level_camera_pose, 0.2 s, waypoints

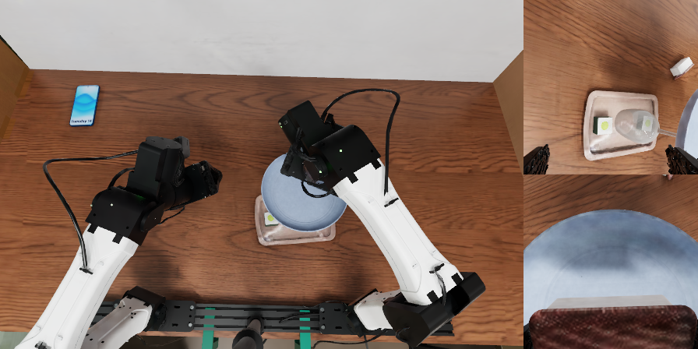R 119 640 284, 9 94 33, 92 5 -39, 75. L -111 656 271, 40 76 51, 85 -52 11, 62. Camera 919, 1 92 40, 100 -1 0
R530660321509594533592505461075 L472664318540576551585448511062

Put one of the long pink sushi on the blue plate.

R529667322515594531590500457065 L466668319534576555589455509071
